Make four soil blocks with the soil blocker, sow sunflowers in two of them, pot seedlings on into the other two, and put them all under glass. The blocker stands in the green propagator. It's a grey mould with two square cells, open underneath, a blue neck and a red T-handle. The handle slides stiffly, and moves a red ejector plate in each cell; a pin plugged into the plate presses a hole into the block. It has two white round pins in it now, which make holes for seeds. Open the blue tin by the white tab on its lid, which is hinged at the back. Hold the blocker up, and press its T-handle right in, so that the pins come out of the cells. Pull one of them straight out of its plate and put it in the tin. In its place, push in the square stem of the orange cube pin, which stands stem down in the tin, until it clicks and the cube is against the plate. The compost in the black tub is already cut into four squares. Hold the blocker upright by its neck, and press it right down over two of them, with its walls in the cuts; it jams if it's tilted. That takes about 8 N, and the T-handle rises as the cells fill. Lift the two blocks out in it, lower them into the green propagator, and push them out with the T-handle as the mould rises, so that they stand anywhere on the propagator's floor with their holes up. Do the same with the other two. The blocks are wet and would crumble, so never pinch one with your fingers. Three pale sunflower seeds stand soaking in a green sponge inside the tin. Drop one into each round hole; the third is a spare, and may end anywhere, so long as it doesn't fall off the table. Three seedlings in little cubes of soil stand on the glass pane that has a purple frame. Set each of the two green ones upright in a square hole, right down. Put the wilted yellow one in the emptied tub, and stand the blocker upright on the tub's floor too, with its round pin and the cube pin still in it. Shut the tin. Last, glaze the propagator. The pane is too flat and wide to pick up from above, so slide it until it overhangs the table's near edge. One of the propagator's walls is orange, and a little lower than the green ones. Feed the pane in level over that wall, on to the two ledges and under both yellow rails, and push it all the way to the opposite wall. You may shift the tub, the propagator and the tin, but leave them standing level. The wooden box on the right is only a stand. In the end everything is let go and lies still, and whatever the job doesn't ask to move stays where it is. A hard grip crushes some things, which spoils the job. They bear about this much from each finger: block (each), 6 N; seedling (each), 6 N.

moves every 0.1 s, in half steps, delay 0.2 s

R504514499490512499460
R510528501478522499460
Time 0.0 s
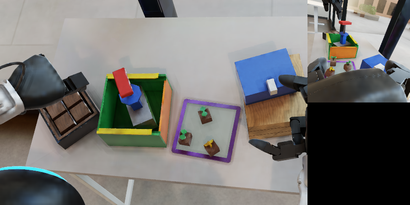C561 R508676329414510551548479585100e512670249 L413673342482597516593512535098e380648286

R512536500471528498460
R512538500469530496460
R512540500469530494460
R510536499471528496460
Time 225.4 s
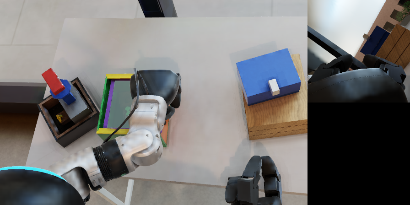C561 R502690311512461591549582529020e497671231 L462697342510599495531502595000e427659297

L494504499
L494504501
L494504499
L494504499
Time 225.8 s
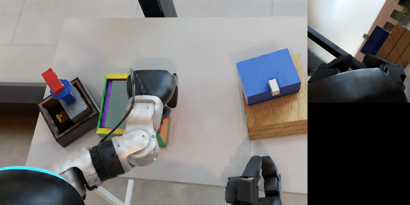C561 R502690311512461591549582529020e497671231 L461696342510599495532502595000e425659297

L496504499
L496504499
L496504501
L498502500
L496502501
L496502501
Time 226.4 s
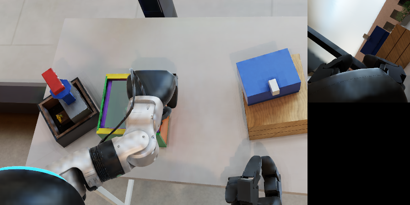C561 R502690311512461591549582529020e497671231 L461696342509599495532501595000e425659298

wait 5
L510480497500500500514
L522456495502500500512
L499436490515510492510
L476424485528520482507
L455422480535526475506
L464420473534530471505
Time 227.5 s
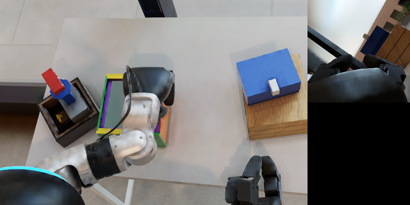C561 R502690311512461591549582529020e497671231 L458691342509600497531500595004e421658299

L460420475536530471505
L463414477538532469500
L455414480538530469500
L455416480536528469500
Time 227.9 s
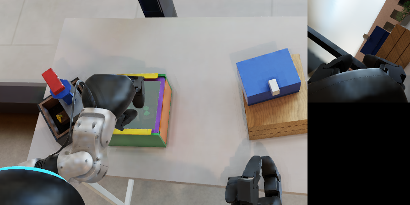C561 R502690311512461591549582529020e497671231 L446682338522597511542480589006e401659294

L459414477536530469500
L453412482538530469500
L476434489527522476500
L504450497518514481500
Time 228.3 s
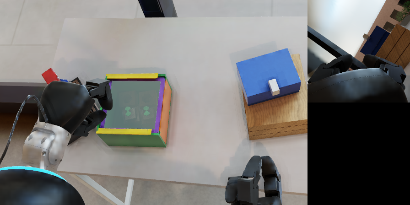C561 R502690311512461591549582529020e497671231 L435672334537590524549459577006e385657283

L512468500511506488500
L508482501507504493500
L506484499505502495500
L504488499
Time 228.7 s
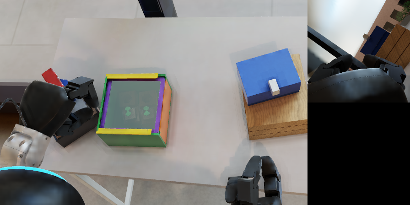C561 R502690311512461591549582529020e497671231 L433666333546584528550449570006e379654278

L504490499
L502494500
hold
hold
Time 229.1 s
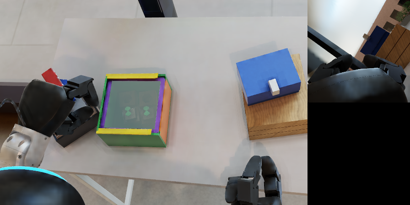C561 R502690311512461591549582529020e497671231 L433665333547583529550448569006e379654278

hold
hold
hold
hold
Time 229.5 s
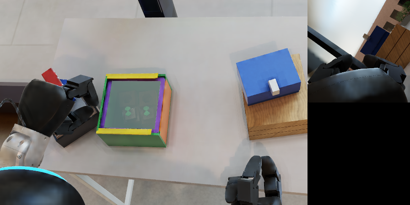C561 R502690311512461591549582529020e497671231 L433665333548583529550447569006e379655278

hold
hold
hold
hold
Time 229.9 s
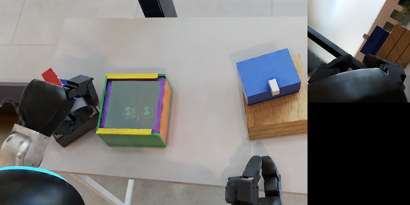C561 R502690311512461591549582529020e497671231 L433665333548583529550447569006e379655278

hold
hold
hold
hold
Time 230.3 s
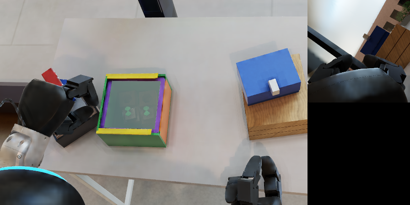C561 R502690311512461591549582529020e497671231 L433665333548583529550447569006e379655278

done
